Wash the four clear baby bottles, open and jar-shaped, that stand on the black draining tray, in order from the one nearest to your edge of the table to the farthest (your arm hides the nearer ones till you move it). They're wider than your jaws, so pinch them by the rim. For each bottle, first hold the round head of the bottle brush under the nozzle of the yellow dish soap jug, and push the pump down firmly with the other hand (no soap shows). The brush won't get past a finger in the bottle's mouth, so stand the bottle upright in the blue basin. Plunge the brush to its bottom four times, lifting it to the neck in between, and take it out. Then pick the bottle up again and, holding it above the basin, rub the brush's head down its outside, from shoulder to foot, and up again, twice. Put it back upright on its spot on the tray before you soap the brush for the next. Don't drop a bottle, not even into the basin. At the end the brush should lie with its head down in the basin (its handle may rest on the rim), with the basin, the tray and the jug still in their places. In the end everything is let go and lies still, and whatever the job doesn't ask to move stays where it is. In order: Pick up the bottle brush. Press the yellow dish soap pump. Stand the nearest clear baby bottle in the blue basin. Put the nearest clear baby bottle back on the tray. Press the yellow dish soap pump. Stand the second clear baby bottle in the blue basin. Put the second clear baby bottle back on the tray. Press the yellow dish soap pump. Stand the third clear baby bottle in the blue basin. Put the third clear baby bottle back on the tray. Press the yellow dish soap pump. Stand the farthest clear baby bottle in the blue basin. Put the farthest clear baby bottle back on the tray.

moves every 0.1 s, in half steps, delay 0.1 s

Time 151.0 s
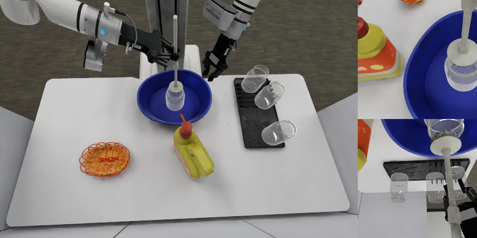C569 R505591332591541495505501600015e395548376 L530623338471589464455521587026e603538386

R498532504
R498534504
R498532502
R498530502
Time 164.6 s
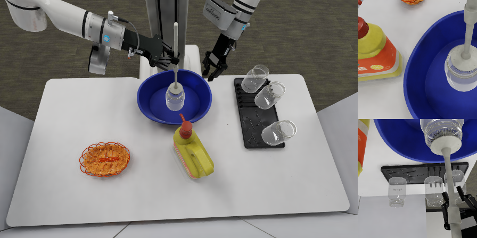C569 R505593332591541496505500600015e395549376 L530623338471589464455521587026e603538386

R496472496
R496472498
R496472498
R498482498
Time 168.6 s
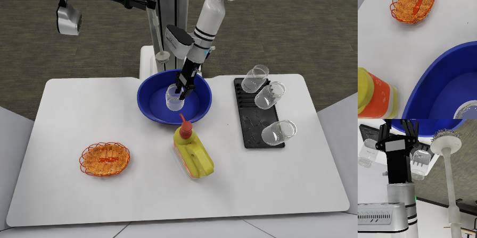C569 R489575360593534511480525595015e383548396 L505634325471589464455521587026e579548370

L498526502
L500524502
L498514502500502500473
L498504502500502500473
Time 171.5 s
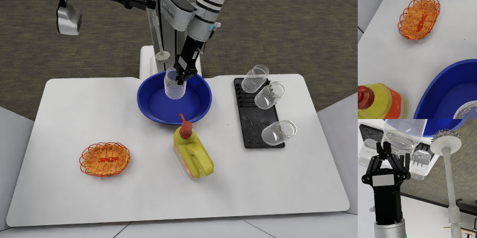C569 R489575360593534511480525595015e383548396 L505612325471589464456521587006e581537364

L500492498
hold
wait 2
R506502492
R510502484
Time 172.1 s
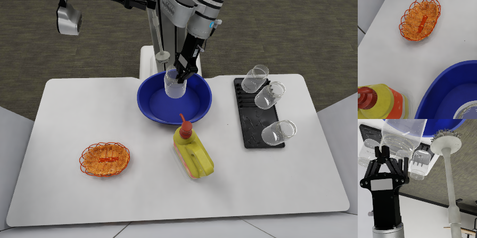C569 R489576360593534510480525595015e384548395 L505611325471589464456521587006e581536364

R515498480
R515498478
R517498480500498498490
R517498480
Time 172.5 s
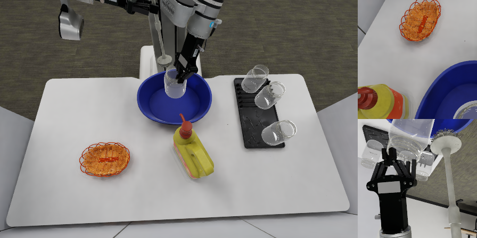C569 R492576356593534510480525595015e385549392 L505611325471589464456521587006e581536364

R510510490
R504522498
R502528500
R502528500
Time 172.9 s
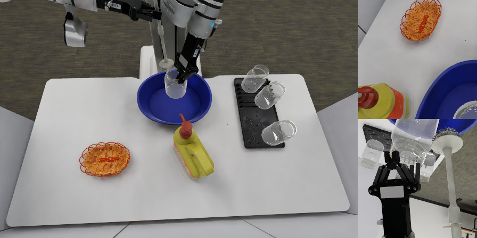C569 R493580355593534511479525595015e388551390 L505611325472589464456521587006e581536364

R502528500
R500530500
R500528500
R502528500
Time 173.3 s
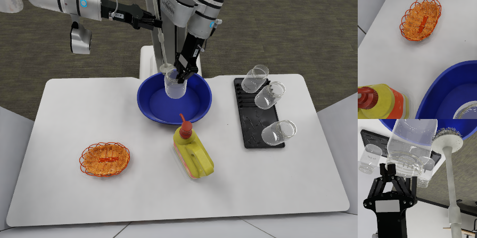C569 R493586355593534511479525595015e389554391 L505611325471589464456521587006e581536364

R502528500
R502528500
R502528500
R502528502
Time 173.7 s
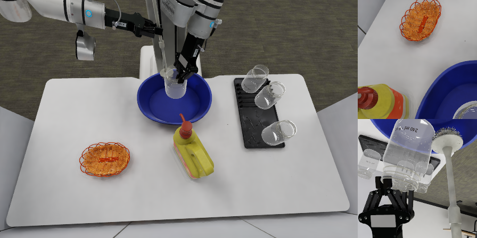C569 R493591355593534511479525595015e391556392 L505611325471589464456521587006e581536364

R502528502
R502528502
R502504500
R502480500
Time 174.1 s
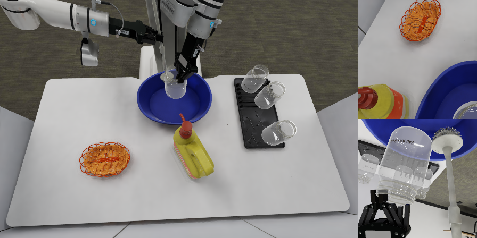C569 R493596355593534511480525595015e392557392 L505611325471589464456521587006e581536364

R500468500
R500470498
R500470498
R500468498
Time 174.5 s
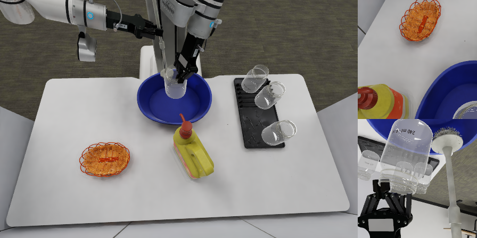C569 R493590355594534511480524595015e391556392 L505611325471589464456521587006e581536364

R500470498
R502470496
R502470496
R502468498
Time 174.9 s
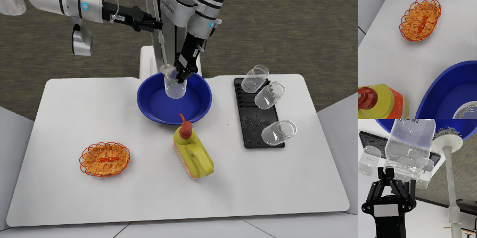C569 R493584355594534511480524595015e389553391 L505611325471589464456521587006e581536364

R500468498
R500468498
R502470498
R502470498
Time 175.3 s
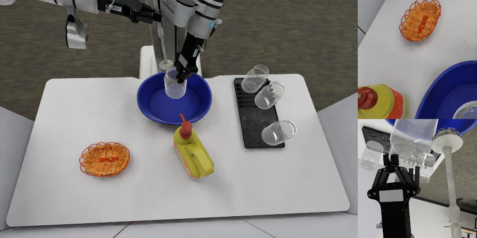C569 R493578355594534511480524595015e388551390 L505611325471589464456521587006e581536364

R502494498
R500516498
R500528498
R500530500
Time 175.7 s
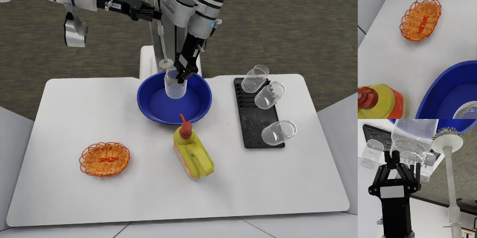C569 R493579354593534511479525595015e388551390 L505611325471589464456521587006e581536364

R502528500
R502528500
R502528500
R502528500
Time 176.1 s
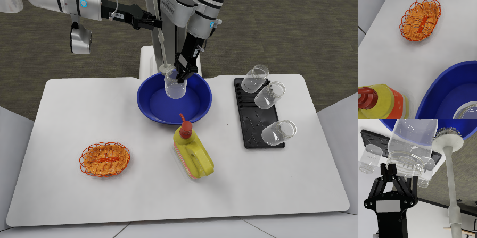C569 R493586354593534511479525595015e389554391 L505611325471589464456521587006e581536364

R502528502
R502528502
R500528500
R502528500
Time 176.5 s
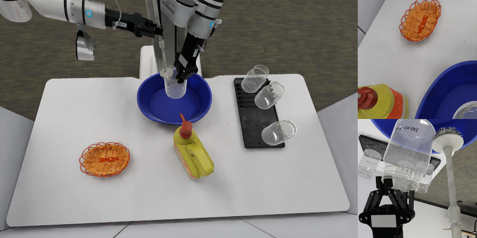C569 R493591354593534511480525595015e391556392 L505611325471589464456521587006e581536364

R502528502
R502528502
R502504502
R502480502
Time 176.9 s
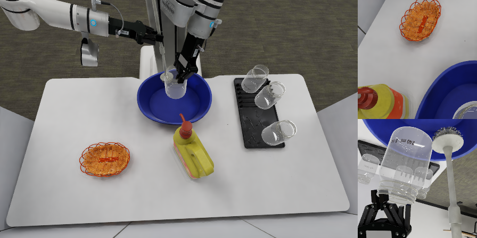C569 R493596355593534511480525595015e392557392 L505611325471589464456521587006e581536364

R500468498
R498470496
R500470498
R502470498
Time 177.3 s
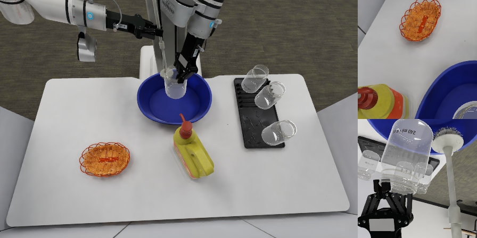C569 R493590355594534511480524595015e391556392 L505611325471589464456521587006e581536364

R502470498
R500470498
R500470498
R502468496
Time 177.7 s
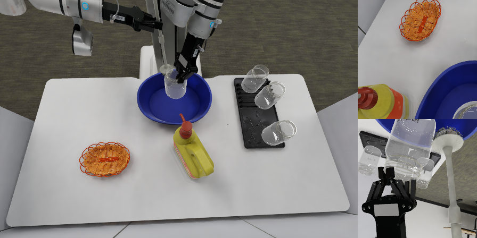C569 R493584355594534511480524595015e389553391 L505611325471589464456521587006e581536364

R502468496
R502468498
R502470498
R500470498
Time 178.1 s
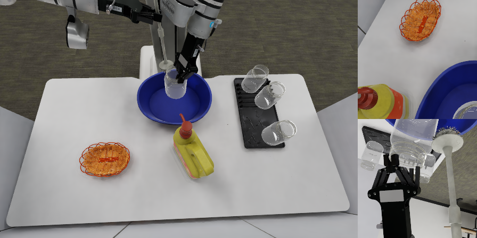C569 R493578354594534511480524595015e387551390 L505611325471589464456521587006e581536364

R498472504
R496474510
R492476514
R490476514
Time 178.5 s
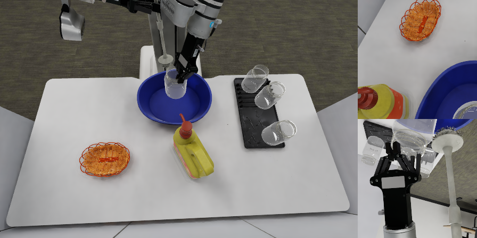C569 R492573356594534512479525595015e385548390 L505611325471589464456521587006e581536364

R492476514
R492478514
R496486508
R498496502
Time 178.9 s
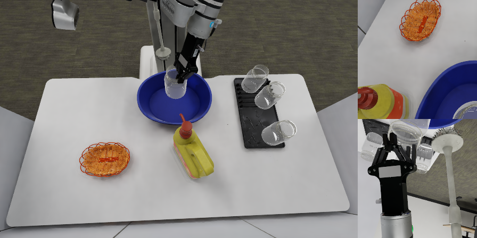C569 R491569359593534512479525595015e383546392 L505611325471589464456521587006e581536364

hold
hold
L510500488500494502494e508506506
L539502459498476506494e519522523
L588508424498454508494e535540543
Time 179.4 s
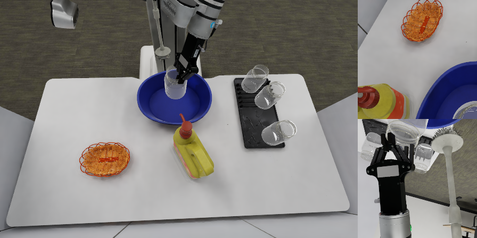C569 R491569359593534511480525595015e383546392 L507610321471588461449520584006e584538367

L648522410500436508494e546552565
L708538419500422504494e552556583
L755554451504414500494e550556595
L774564495508416496494e541548599
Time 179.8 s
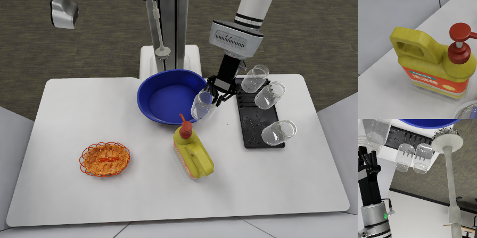C569 R491569359593534511480525595015e383546392 L546615303491586450413518546006e592547380

L761566537510424492494e532538595
L713556560510440492494e520528577
L631536551508462494494e511516550
L553518527504484498494e503506520
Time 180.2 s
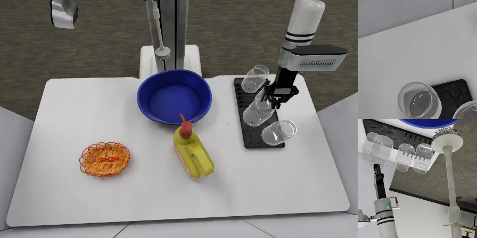C569 R491569359593534511480525595015e383546392 L589625311516589457402521506006e597554395

L508504506
hold
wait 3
R502508492496502498490 L502512500
R504516486492504496490 L502522500
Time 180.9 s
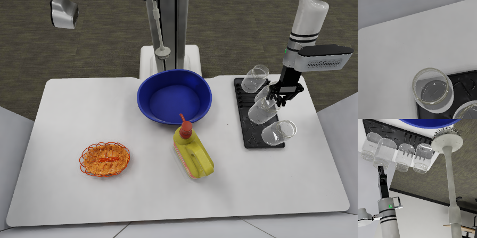C569 R491569358594533511480526594015e383546393 L590626312516589457402520505006e597554397

R506520482492504496490 L502526502
R506520482492502498490 L500526502
R508518482492504498490 L500526500
R508518484492504496490 L500526500
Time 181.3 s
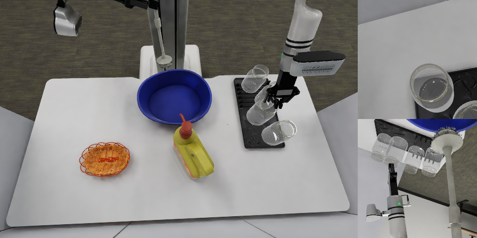C569 R492573354595532506483533593015e385550394 L590631312516589457402520505006e596556397

R506520484492502496490 L500524500
R506520482492504496490 L500524502
R508520484492504496490 L500520500
R508520484492504496490 L500516500
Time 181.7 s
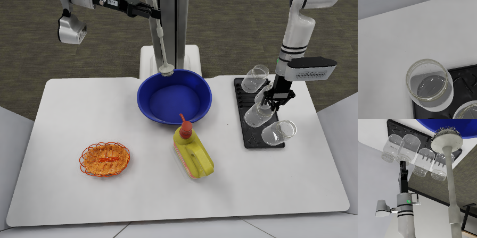C569 R493577351596530501486540591015e387553395 L590636312516589457402520504006e594558398

R506520482492502498490 L500508500
R506520482492502498490
R508520484490502496490 L502502500500502498521
R510518484492504496490 L502502500500502498521
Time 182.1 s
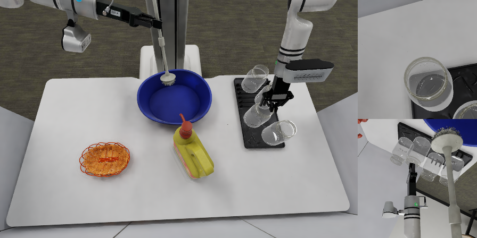C569 R494580347596528498489547588015e390557396 L590637312517589457402521505009e594558398

R508520484494504496490 L502502502500500500516
R506520484492502496490
R508520484492502496490
R508518484492504498490
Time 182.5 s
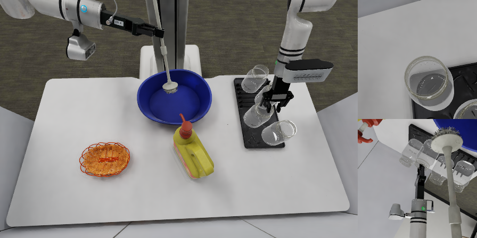C569 R495584343597525494492552585015e394561397 L590637312517589457402521505025e594558398

R508518484492504498490 L500488500
R506520484492504496490 L500478500
R508520484492502496490 L502472498
R508518484492502496490 L500472498
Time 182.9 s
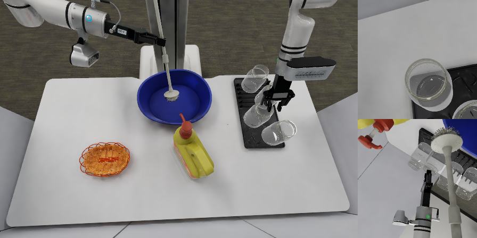C569 R496589339597523489496558582015e397564398 L590634312516589457402521505025e595557398

R510516484492502496490 L492472496
R510516486492502496490 L488476496
R510516486492502496490 L486476494
R510516484492502496490 L486476494
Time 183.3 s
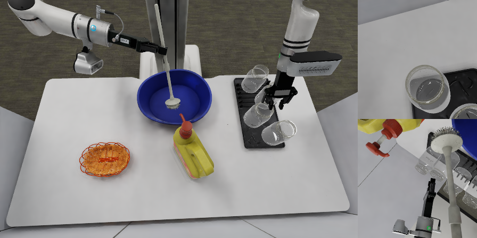C569 R497592336597520485499563578015e401566398 L587629312516589457402521505025e595556396

R510516484490502496490 L484476492
R512514486492502496490 L484478492
R510508494 L492486494
R510502492494500496490 L492486496
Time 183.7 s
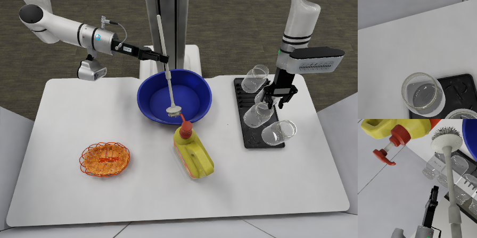C569 R498596333597517482502567574015e405569397 L585625310516589457402521505025e595555394

R510502486492500496490 L492484498
R510502488494500496490 L490484494
R510492488 L490482496
R512484484 L486478494
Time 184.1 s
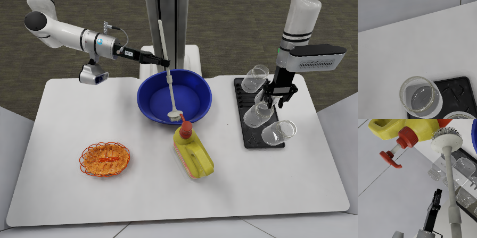C569 R499596330597515481504570571015e407569395 L583622310517589457402521505025e594555392

R512478482 L484476492
R510478482 L484476494
R508478484 L484476494500500498474
R508476484 L484476494500500498474
